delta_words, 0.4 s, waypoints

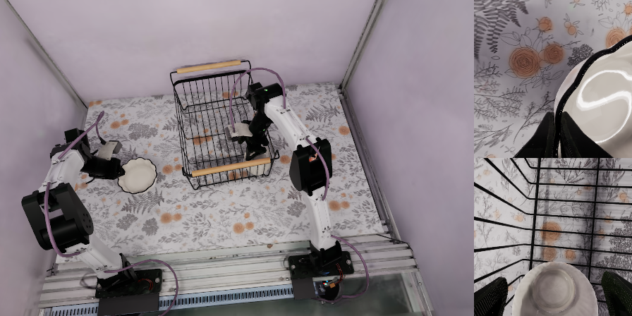R 17 858 512, -38 90 -22, -29 11 95, 74. L -424 909 452, 28 92 27, 95 -24 -18, 6. Camera 1000, -1 87 49, 100 2 0

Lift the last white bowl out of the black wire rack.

R right 13 down 40 tipleft 5 close 4 L down 32 tipaway 0 close 6
